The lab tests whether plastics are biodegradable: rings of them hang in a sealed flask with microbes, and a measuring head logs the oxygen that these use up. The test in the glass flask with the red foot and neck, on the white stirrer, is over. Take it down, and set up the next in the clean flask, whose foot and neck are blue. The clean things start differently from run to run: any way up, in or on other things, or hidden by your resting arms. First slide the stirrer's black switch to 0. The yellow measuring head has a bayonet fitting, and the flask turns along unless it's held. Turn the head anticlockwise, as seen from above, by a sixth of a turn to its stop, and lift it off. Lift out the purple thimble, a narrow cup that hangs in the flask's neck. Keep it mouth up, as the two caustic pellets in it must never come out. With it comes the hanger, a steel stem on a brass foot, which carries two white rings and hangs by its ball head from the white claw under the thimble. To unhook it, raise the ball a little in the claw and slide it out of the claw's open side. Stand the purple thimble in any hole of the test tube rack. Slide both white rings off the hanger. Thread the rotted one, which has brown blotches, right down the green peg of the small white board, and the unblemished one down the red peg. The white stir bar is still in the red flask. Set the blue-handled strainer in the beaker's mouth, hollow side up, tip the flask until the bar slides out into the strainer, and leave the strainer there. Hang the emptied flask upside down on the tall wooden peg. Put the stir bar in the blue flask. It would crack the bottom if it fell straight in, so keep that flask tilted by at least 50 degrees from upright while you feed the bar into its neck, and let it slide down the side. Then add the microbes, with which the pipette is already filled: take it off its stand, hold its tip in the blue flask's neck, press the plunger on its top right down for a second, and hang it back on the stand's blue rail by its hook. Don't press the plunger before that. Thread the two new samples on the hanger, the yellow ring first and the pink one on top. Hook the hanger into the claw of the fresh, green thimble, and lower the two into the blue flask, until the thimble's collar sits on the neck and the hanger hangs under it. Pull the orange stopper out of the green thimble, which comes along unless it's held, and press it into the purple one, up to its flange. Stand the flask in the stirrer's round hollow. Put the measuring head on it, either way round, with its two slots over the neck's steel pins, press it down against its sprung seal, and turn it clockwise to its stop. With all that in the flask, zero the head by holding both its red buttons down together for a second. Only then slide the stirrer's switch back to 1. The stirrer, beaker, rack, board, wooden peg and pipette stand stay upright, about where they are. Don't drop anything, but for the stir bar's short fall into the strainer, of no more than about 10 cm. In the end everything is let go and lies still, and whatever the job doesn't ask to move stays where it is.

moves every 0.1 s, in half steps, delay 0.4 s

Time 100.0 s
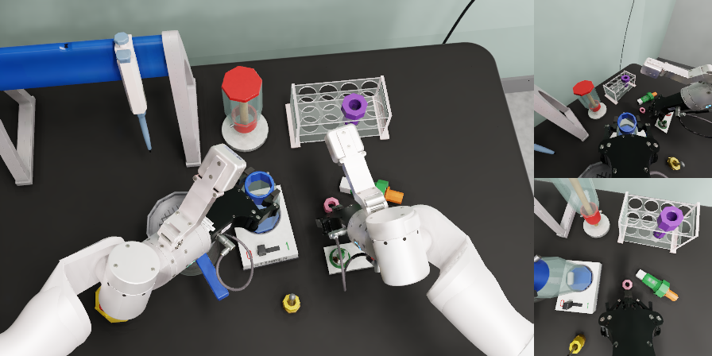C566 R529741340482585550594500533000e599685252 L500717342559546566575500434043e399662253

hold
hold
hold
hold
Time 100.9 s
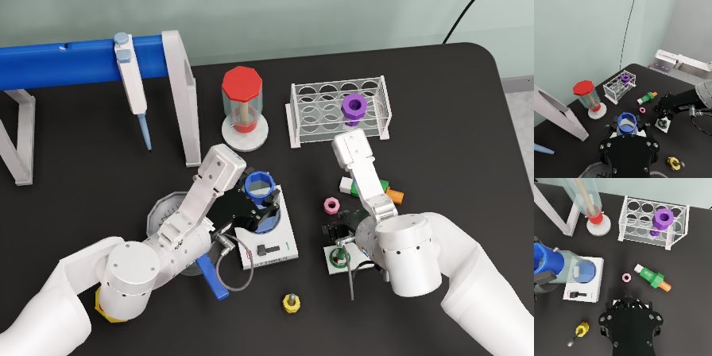C566 R530738337482585550594500533000e602683251 L500717342559546566575500434043e399662253

hold
hold
hold
hold
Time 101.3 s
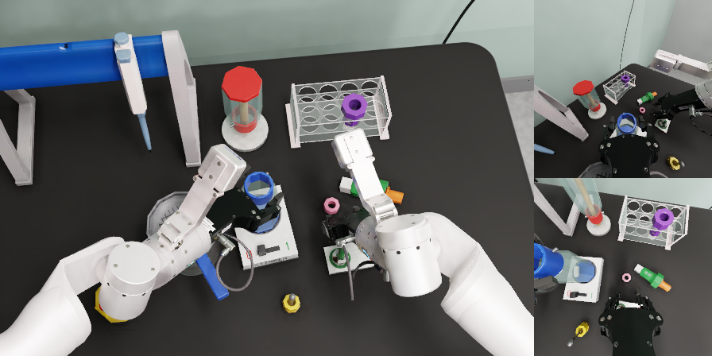C566 R530738337482585550594500533038e602683251 L500717342559546566575500434058e399662253

R497502508510500503500 L485490485
R495502516519498508500 L472480470
R492508519527498510500 L441462481504484498500
R492510523535498513500 L420450495510470497500
R490524521531498511500 L408448525517452493500
R493536517523498508500 L406456544519442493500
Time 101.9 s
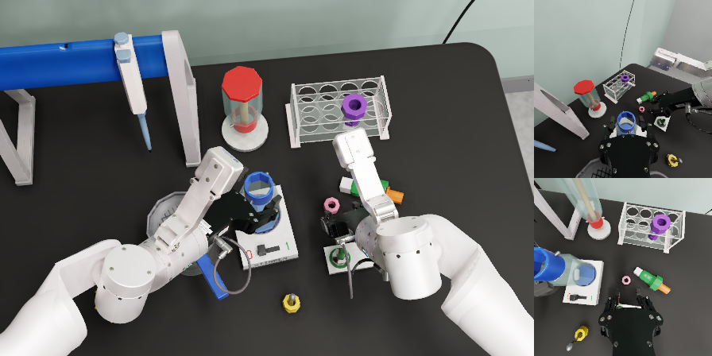C566 R529738339479580557594501534038e603683250 L497715339559546566575500434058e396661250

R493544513512498505500 L408470551519438492500
R495550508 L411480553519440492500e530550506
R495542508 L413496553519440493500e543556514
R495534508 L413504555519440492500
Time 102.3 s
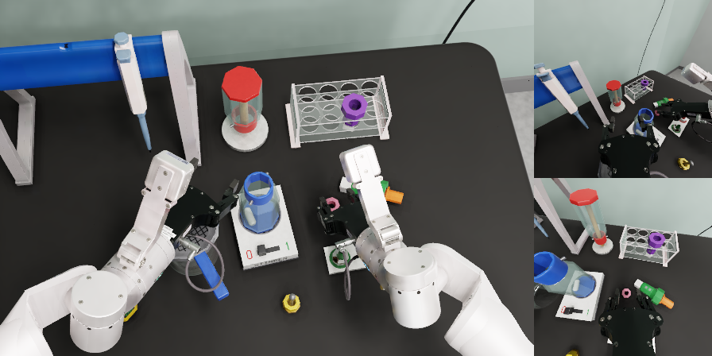C566 R528740346473562574594500534038e605685246 L477705344534537587593504462058e391662245

R498520504 L449512554510466495500
R498508500 L482514553502488498500
L493506534
L501498512
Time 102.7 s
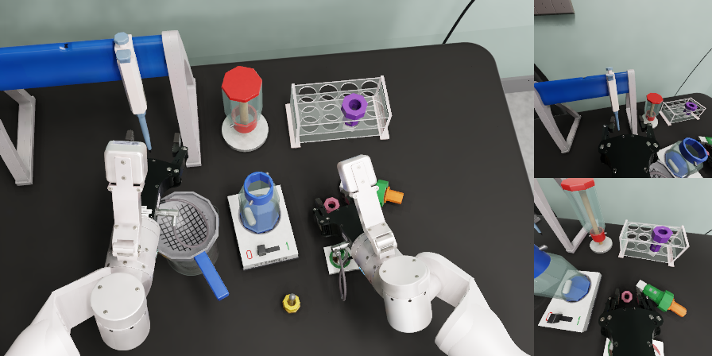C566 R527748347472561574594500535038e603687245 L457702356493522597600501507058e397669247

L504498502
hold
hold
L504498500
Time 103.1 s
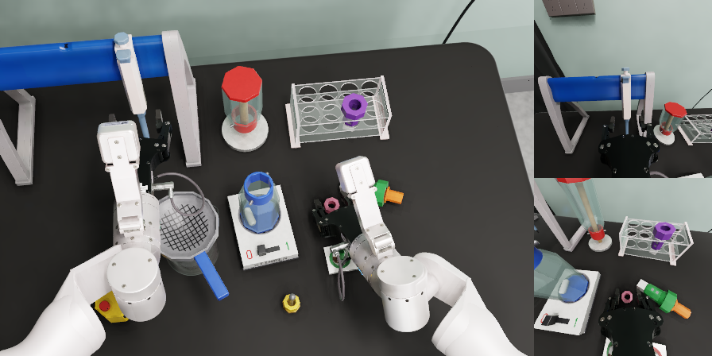C566 R527749348472561574594500535038e602688246 L455704363488521597599501512058e402672250

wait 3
R500500500500500500475 L500500500500500500486
R500500500500500500475 L500500500500500500486
R500500500500500500483 L500500500500500500491
R500500500500500500491
R500500500500500500491
R500500500500500500491
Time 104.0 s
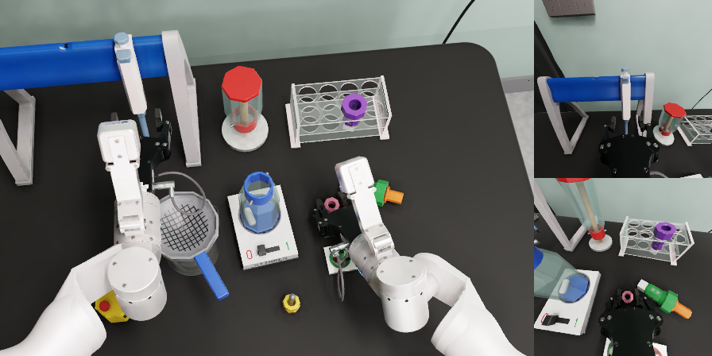C566 R527749348472561574594500535023e602688246 L455704363488521597599500512046e402672250

hold
R500480500 L496506526502502500500
R500462500 L494510552502504500500
R496436476502488500490 L487510555
R490424447502476500490 L488506549
R483434410500460500490 L494502528
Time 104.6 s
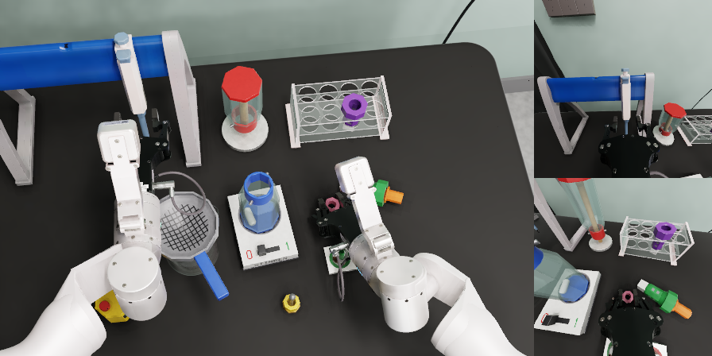C566 R526748347472562573594500535023e604687245 L455704364489521597599500511045e403672251

R475448388500450500490 L495498510
R478460374500446498490
R478462372500446498490
R478466378500448498490
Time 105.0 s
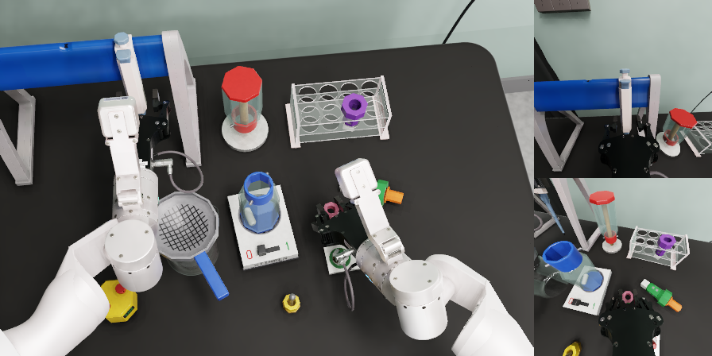C566 R523735337459561568586501551023e611680242 L454706373490520597599500510045e406672253

R475470384500450498490
R481504436500472498490
R485536487500492500490
R490532501
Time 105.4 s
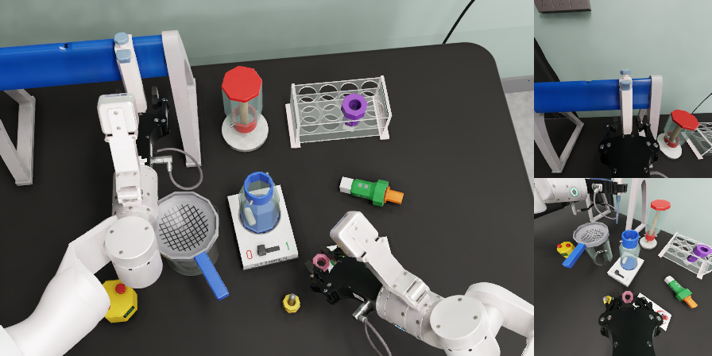C566 R518728311436561547560501580023e622668236 L454706373490520597599500510045e407672254

R496512498
hold
hold
hold
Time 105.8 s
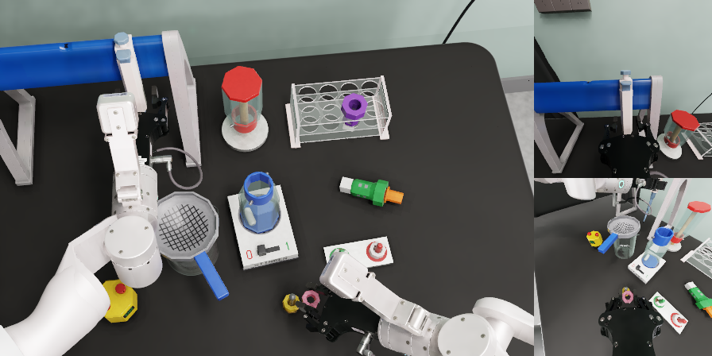C566 R514731303431562538549500587023e623665234 L454706374490520597599500511045e407672254

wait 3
R489500507
R477502512
R470502518
R470502518
R483510513
R496516506
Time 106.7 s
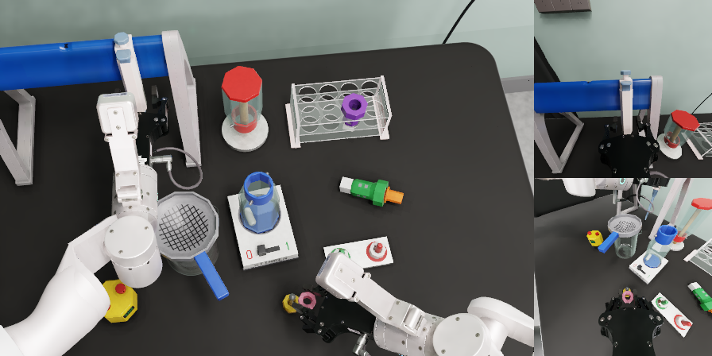C566 R512731304431562538549501587023e622668236 L454706374490520597599500511045e407672254

R502522502
R500524498
R500532498
R500538500
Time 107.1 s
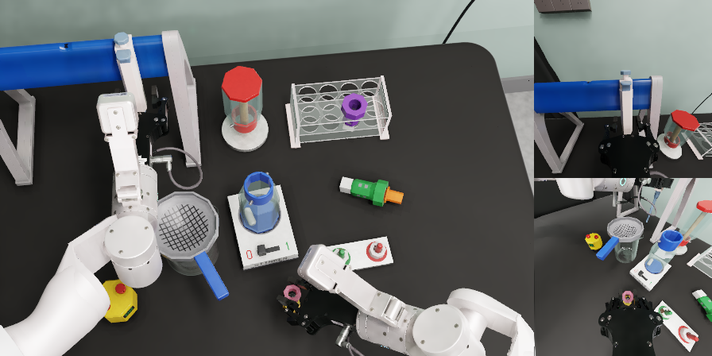C566 R508733306431561538549500587023e619671238 L454706374490520597599500511045e407672254

R500540498
R500540498
R500524498
R500510498
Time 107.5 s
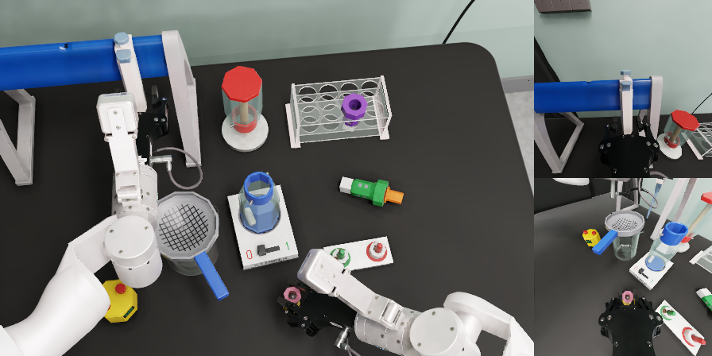C566 R508738306431561539549500587023e618673239 L454706374490520597599500511045e407672254

hold
hold
R500500500500500498516 L500500500500500500467
R500500500500500498516 L500500500500500500467
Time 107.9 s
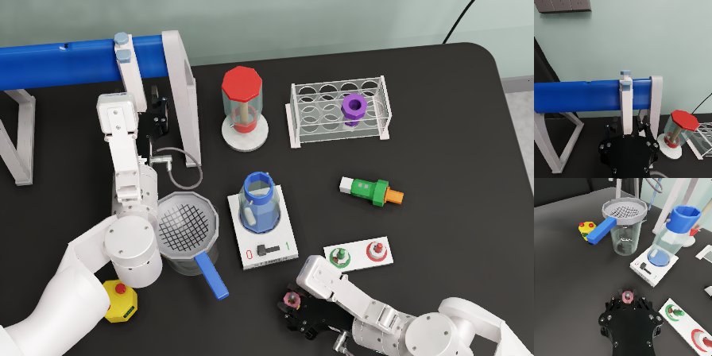C566 R508743306431562538549500587023e617675239 L454706374490520597599500511045e407672254

R500500502500500500512 L500500500500500500478
L500500500500500500487
L500500500500500500487
L500500500500500500487
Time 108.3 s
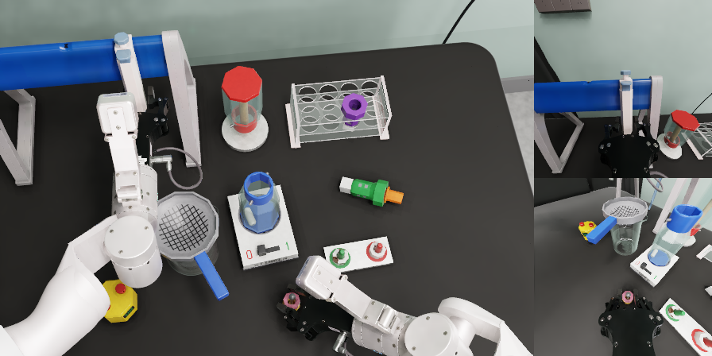C566 R508743306431562538549500587035e617675239 L454706374490520597599500511026e407672254

hold
L500498498496500500490
L500496494492500499490
L500488494492500499490
L500482498
R508480495 L500476502
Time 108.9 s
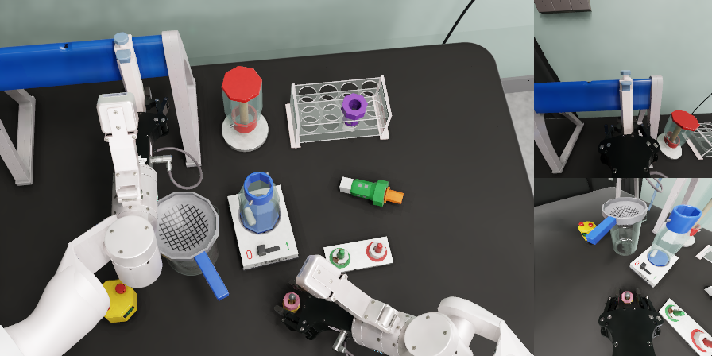C566 R508743306431562538549500587038e617675239 L454706374490521597599500510026e407671254

R517458491 L500476504
R520426496 L501478486
R520408500504502502500 L503482466
R508384521506504504500 L516480449500504500490
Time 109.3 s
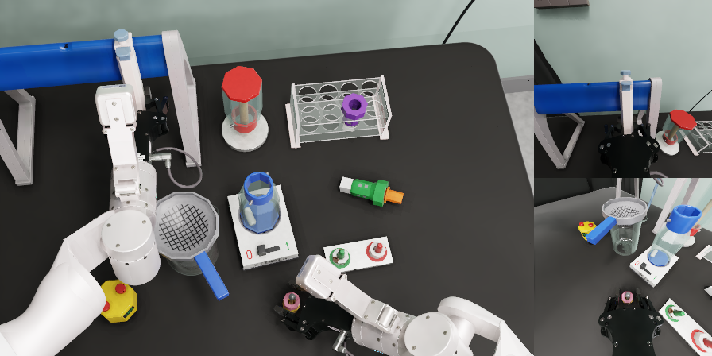C566 R509743305431562538549501587038e618673238 L454704373490525596599500510026e405670254

R499374536506506504500 L529476440502510500490
R490362545509506507500 L565460441508524497490
R490362545509506507500 L593448443512536497490
R492362546509506507500 L607440445516542497490
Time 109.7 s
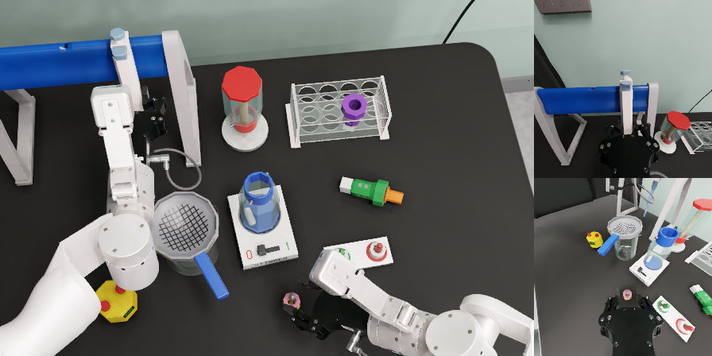C566 R512726305431561538550502587038e622667237 L455699368490524597599500510026e402668252

R490360545509506509500 L605436446516542495490e485502485
R488360545509508509500 L605438446516540495490e491504489
R488360545509508507500e476506542 L603438446516540495490
R490358543509506507500e472502550 L598454450514538497490
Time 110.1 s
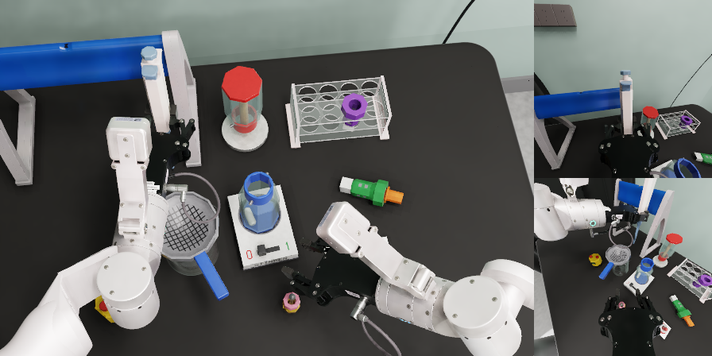C566 R510700313430557544553501585038e622663240 L471689356512516598599499488026e397667249

R490358543507506509500 L590466455514534497490
R490362547509508509500 L554508472508522499490
R488368547509508511500 L521544488502508500490
R486416551509508511500e479472538 L502562498e511532489
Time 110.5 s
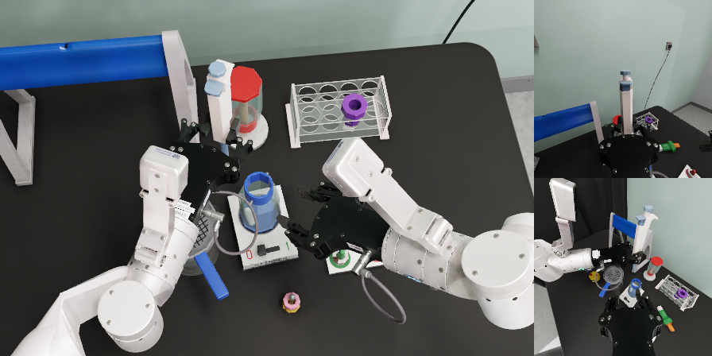C566 R508674320430552549557500582038e618661247 L492677346540503592592499460026e396667247

R485460557509508511500e488478521 L506556497e511532491
R495498534504506504500 L502532498
R499500510 L502512498
L504502496
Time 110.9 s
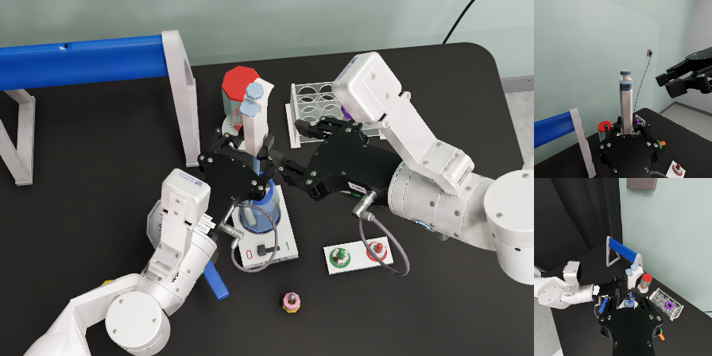C566 R505650330429544555561500579038e613660257 L499682343549499587587501451026e397669248

L504502496
L504502496
L504500498
hold
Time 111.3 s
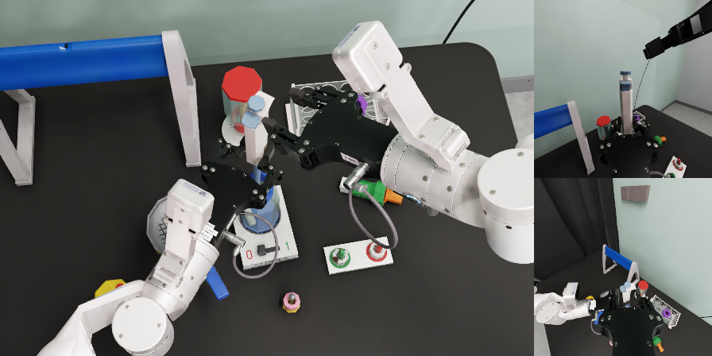C566 R504650334430542557563500577038e612658259 L499686343548500588588500452026e398672247

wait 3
R489502509500500500462
R480504518500500500462
R472506526500500500475
R468506527500500500495
R470510524e482486521
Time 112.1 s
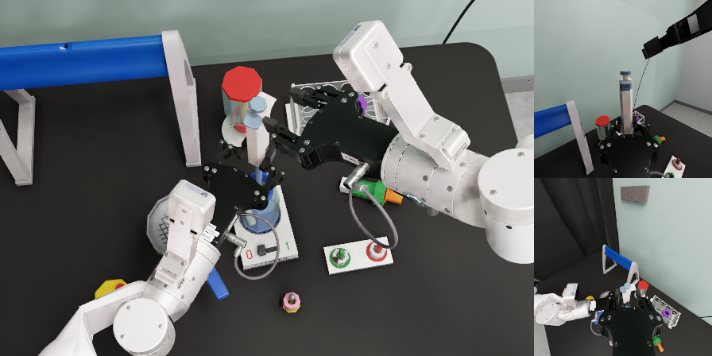C566 R504650335430542558563500577026e610658260 L499686343549500587587500451026e398672247

R476514520e491484515
R489524511
R496532504
R498534500
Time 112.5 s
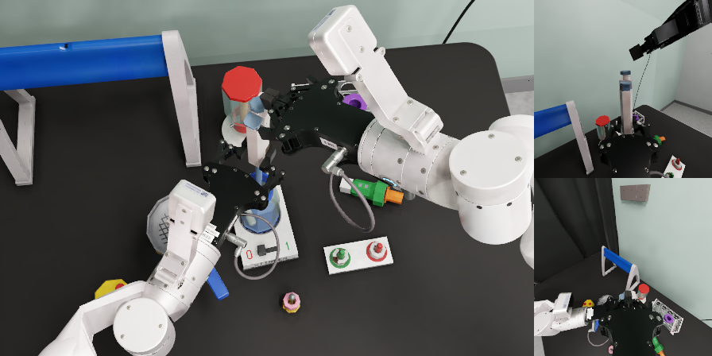C566 R498651340429541558564501577000e607658263 L499686343549500587587500451026e398672247

R500534498
R500524498
R500520496 L500496500
R498514496 L498494500
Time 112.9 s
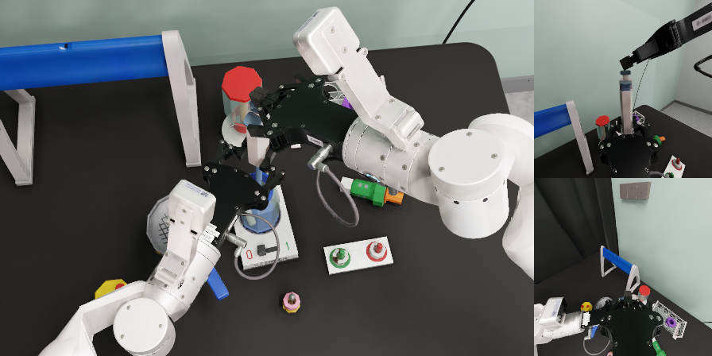C566 R497655342430541558564500577000e606658264 L499686342549500587587500451026e398672247

R498512498 L498494500
R498512498 L500496500
R500512498 L500496500
R500510498
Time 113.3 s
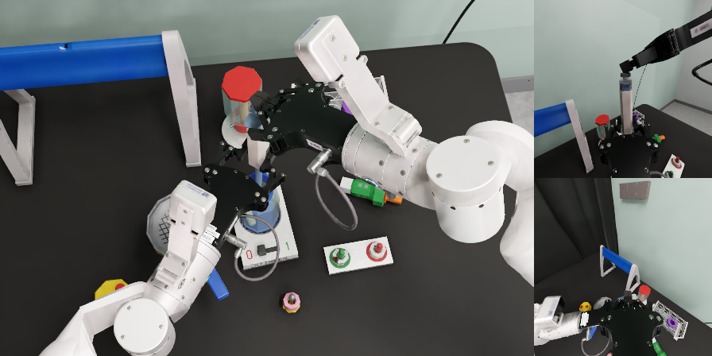C566 R497657341429540558564500577000e607658263 L499686342549501587587500451026e398672247

R500508498
R500506498
R500504498
R500504498
R500504500
R500504500
R500504498
R500504498
R500504498
R500504498
R500504500
R500504500
R500504498
R500504498
R500504498
R500504498
R500486498500500498528
R500466498500500498528
R524454480500500500522
R549448466502500502506 L500506500
R571482464495514512500 L498510502
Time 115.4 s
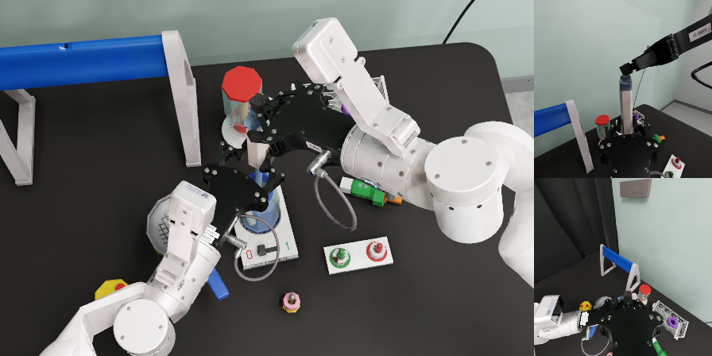C566 R497657341430542558563500577005e608658263 L499686342549500587587500451026e398672247

R579512468488526521500 L498512500
R569554486478538528500 L500494500
R556570501475544534500 L500474500
R548584504471544536500 L492446503500498500490
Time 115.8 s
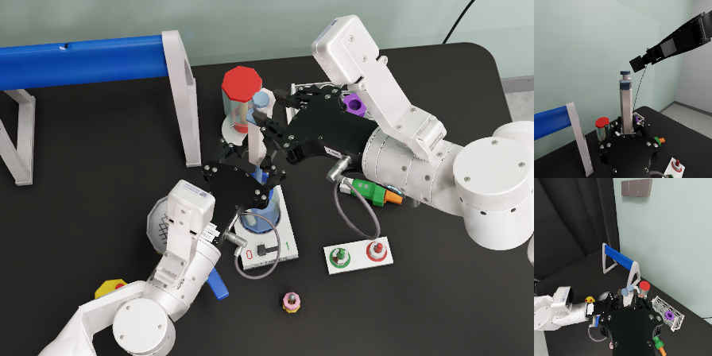C566 R504652335430542558565505575028e612657258 L499684342549499587587500451026e398672247

R550584504471544536500 L481434507498494500490
R550582506471544536500 L456470520494484502490
R550584504471546536500 L433510533492474501490
R550586504471546536500 L421542538488470503490
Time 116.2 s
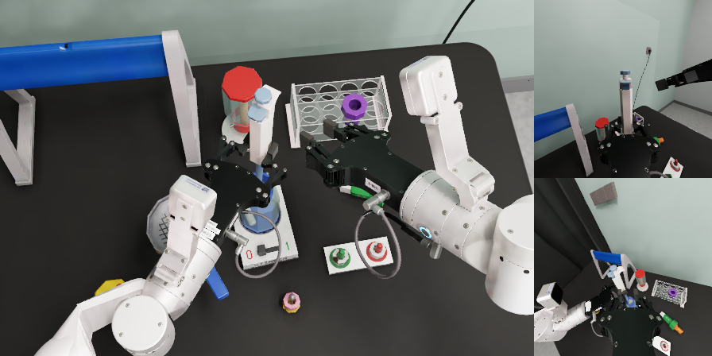C566 R516666334440539570580533550028e621660245 L499680342549501587587500451026e397670247

R548586504471544536500 L421550536486470503490
R550586506469544536500 L421550536488470503490e505522490
R550586506469546536500 L423550536488470503490e509524493
R550584508471546536500 L425552534486470503490
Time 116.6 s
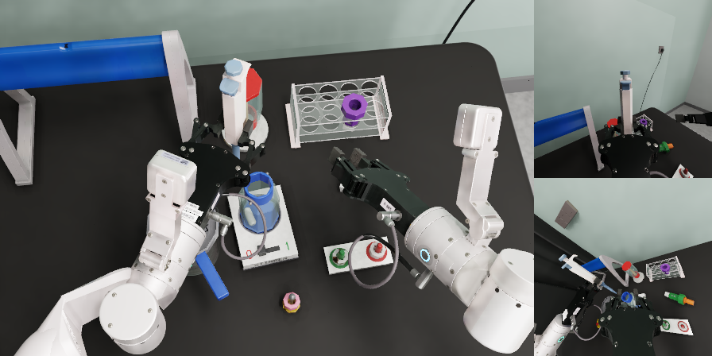C566 R526684335454540579577562514028e623663238 L488678348535506594594498465026e396669247

R548582508473544536500 L425550534486472503490
R549578510473546536500 L425548536488472503490
R551578510471546536500 L425548536488470503490
R549578512473546536500e466568475 L440542527490476503490
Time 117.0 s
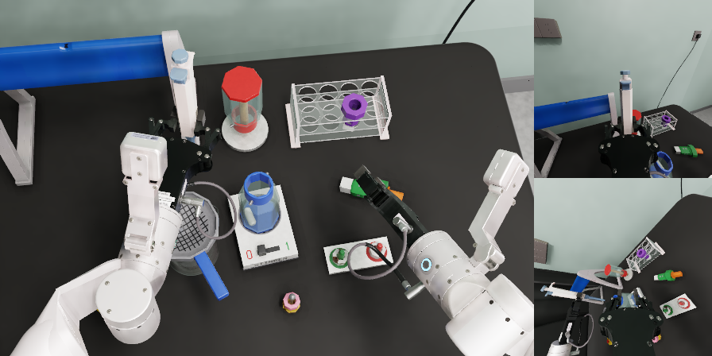C566 R536702336468549581557578476028e622669234 L472688355513515598599498487026e397671246

R553578512473548534500e456580468 L452534522492482501490
R551582510471548536500 L475522512494490502490
R551578512473546536500 L492510503
R532556525484528521500
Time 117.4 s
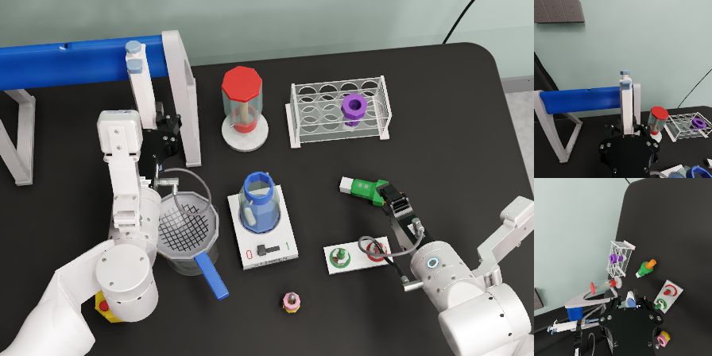C566 R545720337480559578525580446028e617678232 L458696362494523597600500506026e400673247

R515538535495514508500e446552496
R506512529502506504500e458540495
R503502510500506504500
R507492507
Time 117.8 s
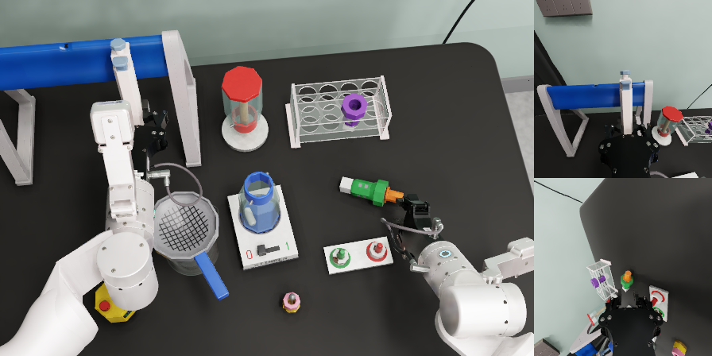C566 R553737339487570570491570429028e610690228 L455699364490525596599501510026e401673248

R507490507
R505492506
R505492506
R506492504
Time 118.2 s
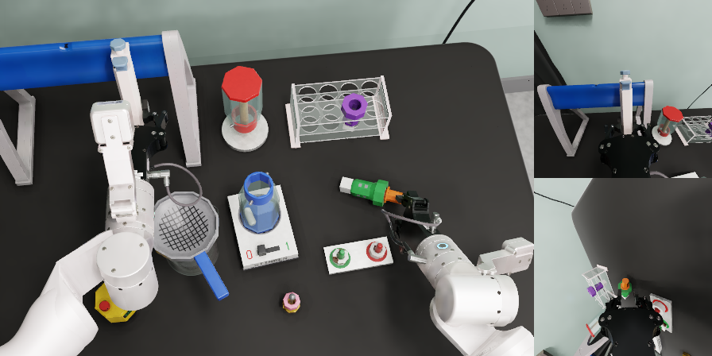C566 R553740341487570571489570429028e605695227 L455699364490525596599501510026e401673248

R504496502
R502498502
hold
hold
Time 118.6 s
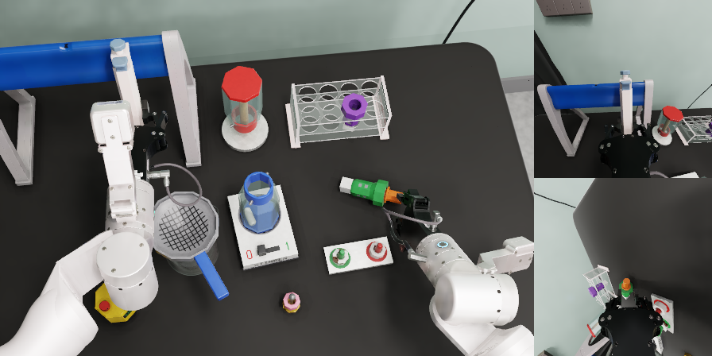C566 R554739342488569571488570429028e605695227 L455699364490525596599501510026e401673248

R506504502503498510500 L499502510
R510508503507494519500 L498506522
R507530519503496512500 L497506532
R499546536500500506500e444542503 L497502538
R489536535e433546507 L495502536
R490526523 L495500532504500498490
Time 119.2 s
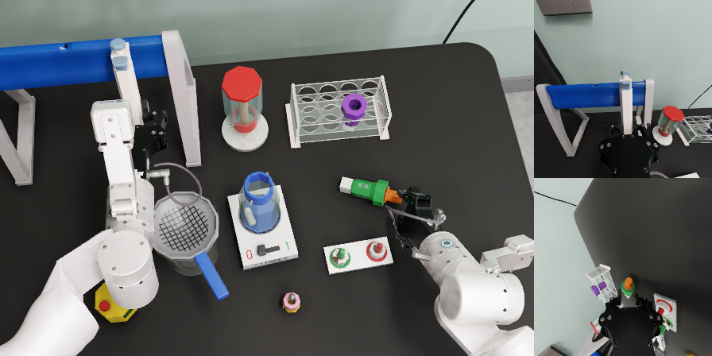C566 R554739343481566573485571431028e603696226 L454700365490526596599501510026e402674249

R497510512 L499508518
R498502504e472518494 L500514504
Re467522487 L502520498
R496502498 L502522498504500502490
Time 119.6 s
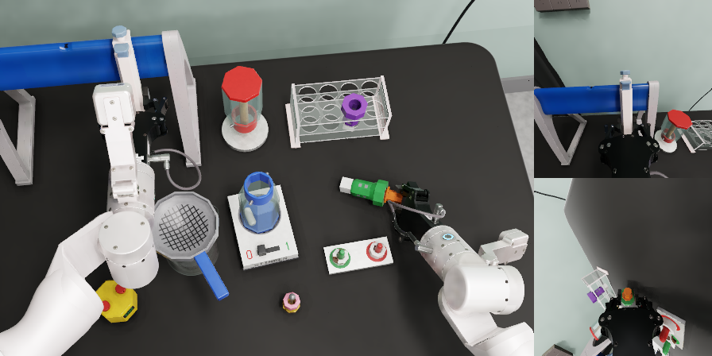C566 R554746349480566572483570431028e596701225 L454702372490525596599501510026e405674251

L502516502508500503490
L502514504508502501490
Re477512492 L502506502
Re477512492 L502504500
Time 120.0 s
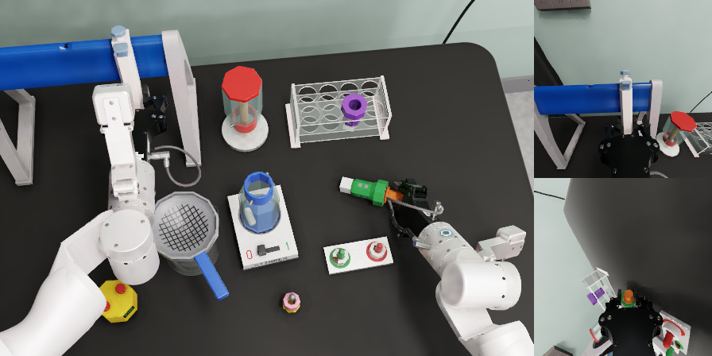C566 R553746349480566573483571431028e592704225 L453704373489522597599500511026e407675251

hold
hold
hold
hold
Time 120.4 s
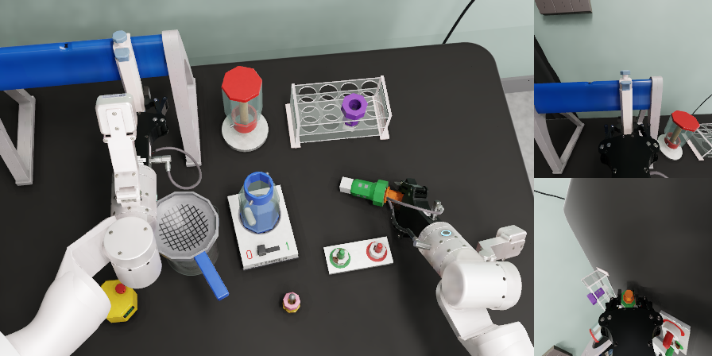C566 R553746349479566573483571431028e590705224 L453706373490519598599500511026e407676251

hold
hold
hold
hold
R500500500500500500480 L500500500500500500519
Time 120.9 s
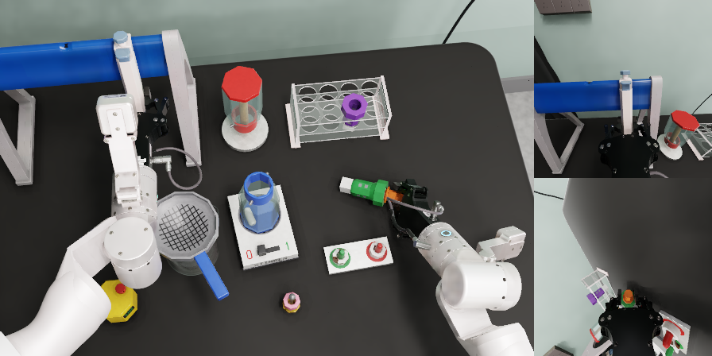C566 R553746349479566573483571431028e589705224 L454706373490519598599500510026e408676251

R500500500500500500480 L500500500500500500519
R500500500500500500487 L500500500500500500515
R500500500500500500492
R500500502500500500492
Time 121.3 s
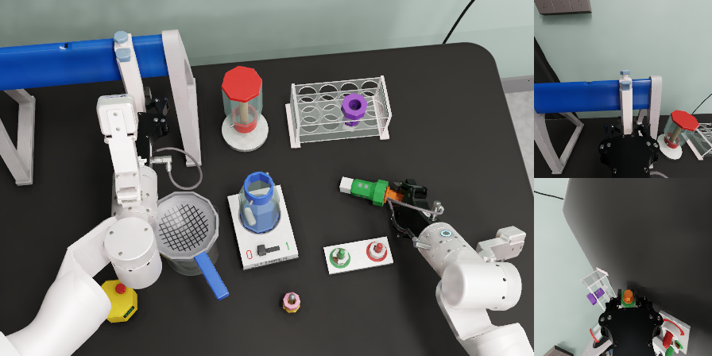C566 R553746349479566573483571431021e589705224 L454706373490519598599500510028e408676251

R500500502500500500492
hold
R500484500 L502496476
R500468500 L504492454
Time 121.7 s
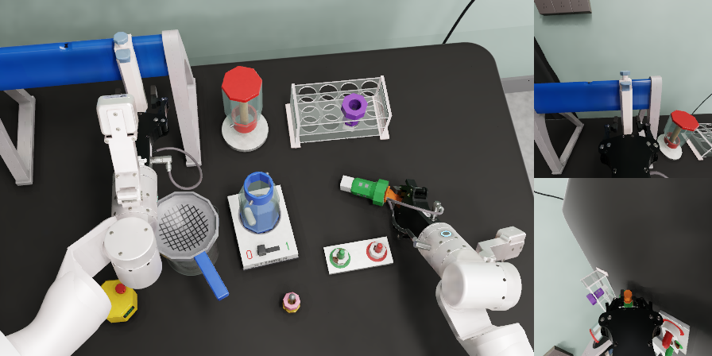C566 R553746349479566572483570431016e589705224 L454706373490519598599500510043e407676251

R500436502504498498490 L512492427498504502500
R498414500504496496490e500500504 L521492409498508502500
R487398487515484487490e513496491 L545496391496522500500
R472392474526472480490 L564504383494534502500
R469406459526464472490 L568506379494538502500
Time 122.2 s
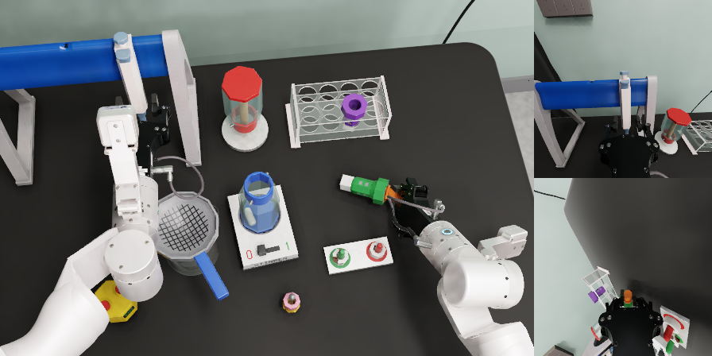C566 R553741349479566572484570431016e590705224 L455704365491519598600501510043e403676247

R466414455527460470490 L570506377494536502500e455498442
R464434455529460470490 L568508377494536502500e461498443
R465450457529460470490 L566512377494538502500
R466476453527462470490 L556526378494538502500
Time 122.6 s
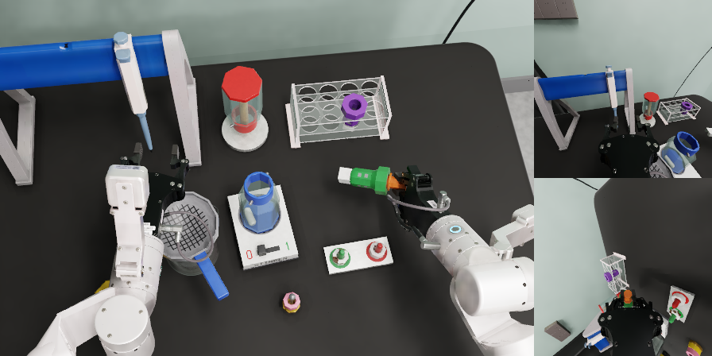C566 R549720344475559577505580441016e596702222 L467703343511521597599501489043e393675238

R466490455529462470490 L552540376492536501500
R462504451527460470490 L546554377492534501500
R464506451525460470490 L544558377492536501500
R464506451525460470490 L530586400494528503500
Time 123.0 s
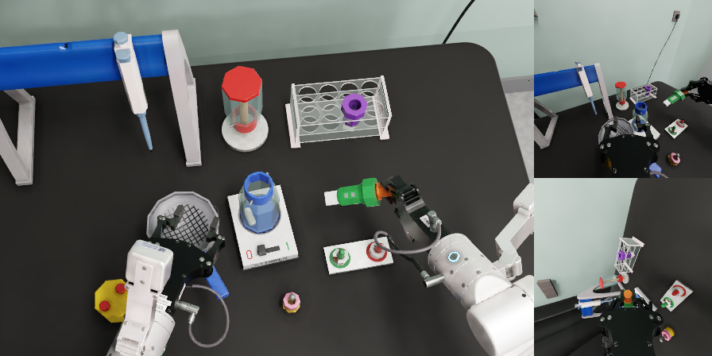C566 R542709336464548580537586465016e606695216 L482705318537524590592502462043e386673228

R464506453527462470490 L520606423494520502500e506528470
R464506451527462470490e529464492 L511630459494510502500e523548484
R462506451525460470490 L505636484
R464506453524460472490 L524590498
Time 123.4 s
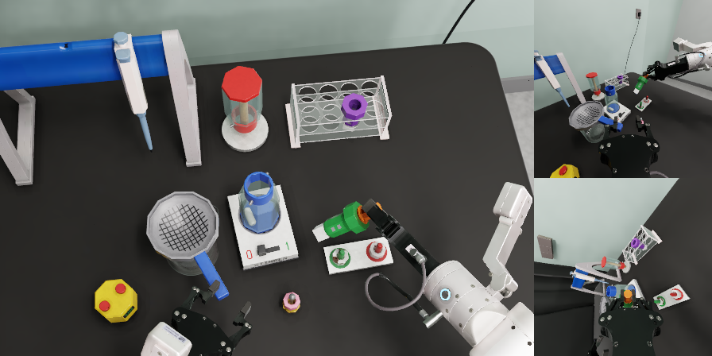C566 R535708327451541577561579496016e615687212 L491716296557527578580501440043e383673221

R464504453526460472490 L546542500
R464506451527460470490 L534506503
R464504451527460470490 L510502503
R464502453526462472490 L496502504
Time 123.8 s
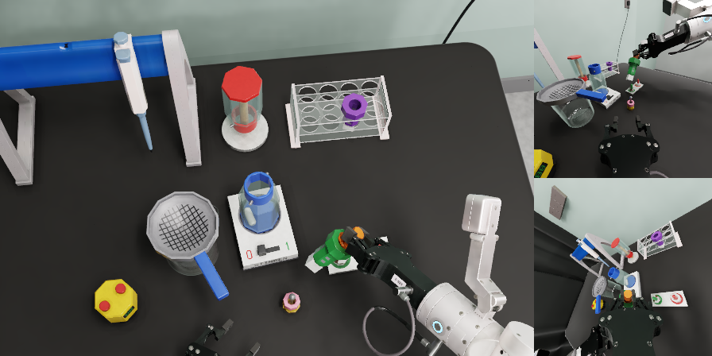C566 R527708318439538570573561530016e620679212 L494739290560530574578500437043e387680220

R464500453526462472490
R464500453527460470490
R464500455527460470490
R465510461524464474490
